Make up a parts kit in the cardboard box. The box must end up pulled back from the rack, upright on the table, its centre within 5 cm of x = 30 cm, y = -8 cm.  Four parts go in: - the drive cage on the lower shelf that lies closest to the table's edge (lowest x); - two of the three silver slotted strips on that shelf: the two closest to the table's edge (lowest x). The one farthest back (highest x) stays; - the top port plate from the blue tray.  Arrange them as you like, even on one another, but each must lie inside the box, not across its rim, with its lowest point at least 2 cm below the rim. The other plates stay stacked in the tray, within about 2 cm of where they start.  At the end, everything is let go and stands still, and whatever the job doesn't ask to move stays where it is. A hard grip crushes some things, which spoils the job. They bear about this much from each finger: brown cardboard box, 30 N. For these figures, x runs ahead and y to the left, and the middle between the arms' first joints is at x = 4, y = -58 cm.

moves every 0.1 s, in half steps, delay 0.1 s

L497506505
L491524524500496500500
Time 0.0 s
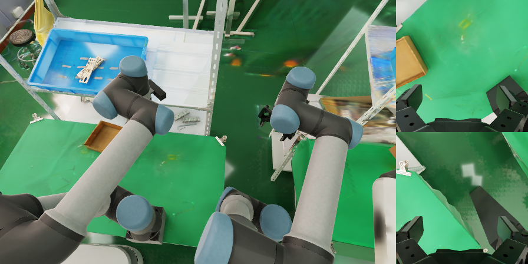C559 R577692365501600498570498429085 L453694375496600497569500428085

L480552552500490500500
L460590580499484502500
L434630606499476502500
L401670619496472503500
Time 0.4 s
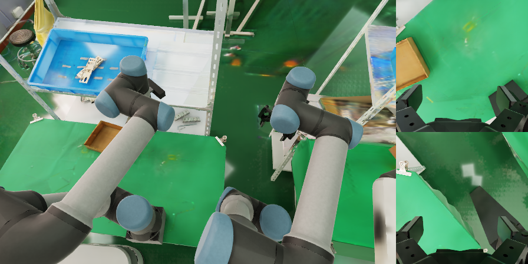C559 R577692365501600498570498429085 L451699381497600497572500430085

L368706619496466503500
L387670588496474503500
L363690574496470503500
L339708554497468501500
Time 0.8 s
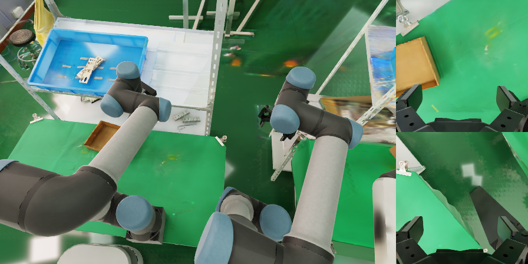C559 R577692365501600498570498429085 L440717394496600496579500438085

L366668534497474501500
L345690515497472501500
L332702491496470500500
L364664484497476501500
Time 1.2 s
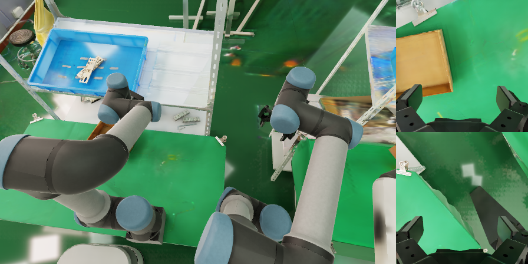C559 R577692365501600498570498429085 L421741401496600495586501449085

L355674464496476500500
L358672446496476500500
L362668432496476500500
L377652428497478501500
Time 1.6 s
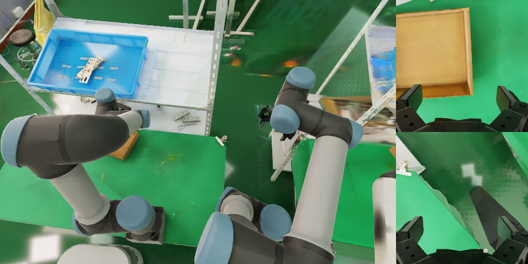C559 R577692365501600498570498429085 L406759400497600494591500457085

L407618436497482501500
L438578453497488501500
L464546468497492501500
L481526480
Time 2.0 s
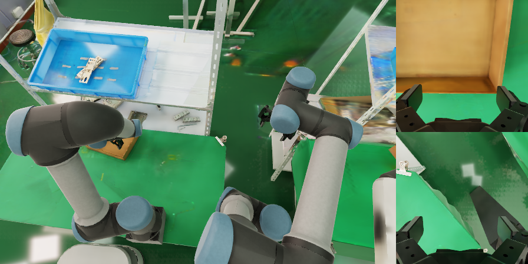C559 R577692365501600498570498429085 L392777392497600493594500466085

L491514487
L496508489
L498506490
L499504493
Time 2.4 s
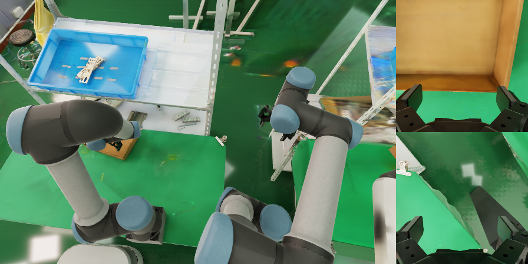C559 R577692365501600498570498429085 L390779391497600492594500467085

L501504494
hold
hold
hold
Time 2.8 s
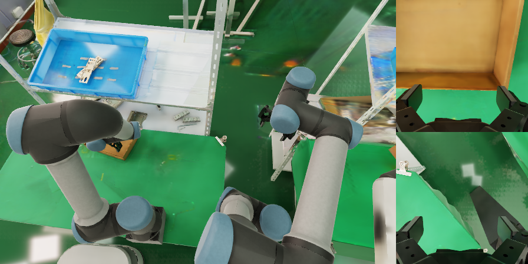C559 R577692365501600498570498429085 L390779390497600491595500467085

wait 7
L502508510
L503518517
L504526524501502498500
L506534525
L506538525
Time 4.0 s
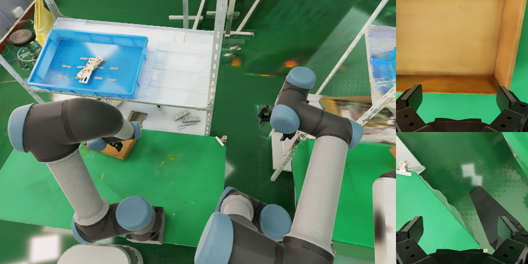C559 R577692365501600498570498429085 L390781391497600491595500467085

L505542522
L503544517
L504546511
L503548508
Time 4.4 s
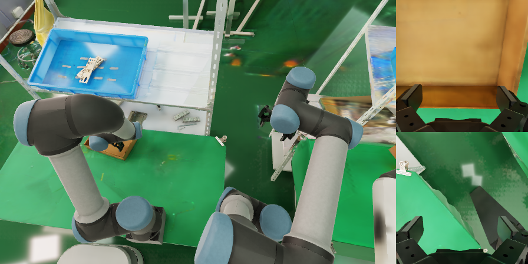C559 R577692365501600498570498429085 L390786394497600492594500467085

L503544495
L503538484
L504534473
L505526471
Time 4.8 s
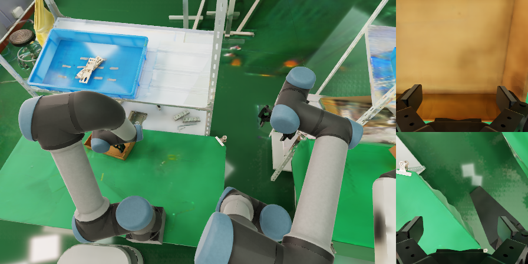C559 R577692365501600498570498429085 L391791394497600492594500467085

L506518465
L505512461
L506508454
L505504452
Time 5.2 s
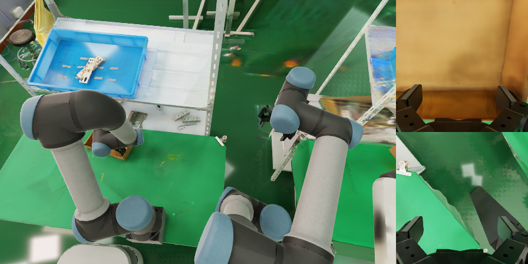C559 R577692365501600498570498429085 L391793390497600492594500467085

L505502458
L503500457
L503500457
L504498453
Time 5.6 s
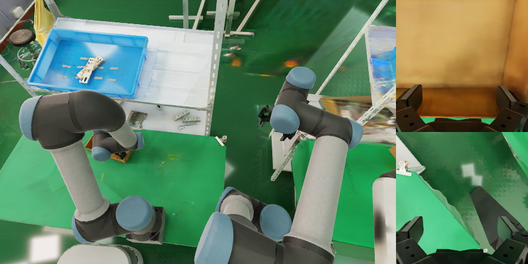C559 R577692365501600498570498429085 L392794385498600492594500467085

L504498451
L505498458
L503498457
L503498457
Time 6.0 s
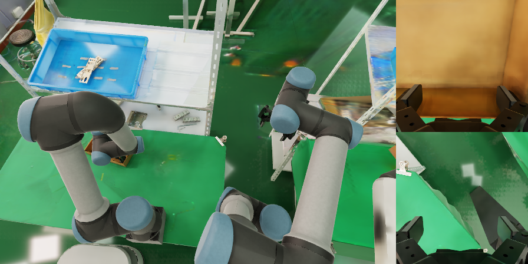C559 R577692365501600498570498429085 L393794379498600492594499467085

L504498453
L504498451
L502498459
L503498457
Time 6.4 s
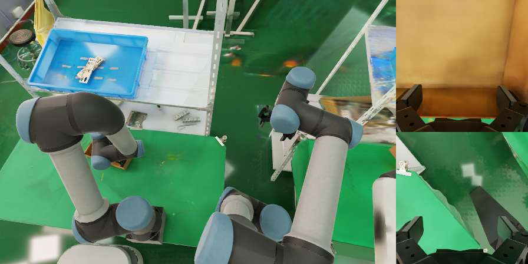C559 R577692365501600498570498429085 L394794374498600492594499467085

L503498457
L504498453
L504500451
L505500458
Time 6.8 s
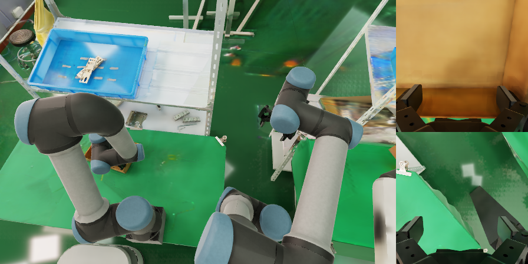C559 R577692365501600498570498429085 L394794369498600492594499467085

L503500457
L503498457
L504498455
L504498451
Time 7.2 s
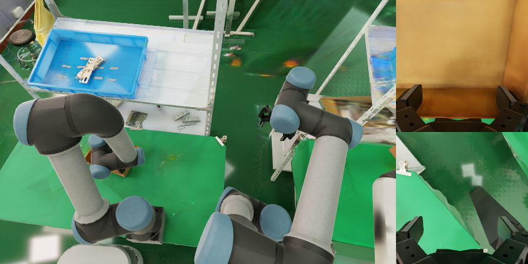C559 R577692365501600498570498429085 L395794364498600492594499467085

L502498459
L503498457
L503498457
L504498453
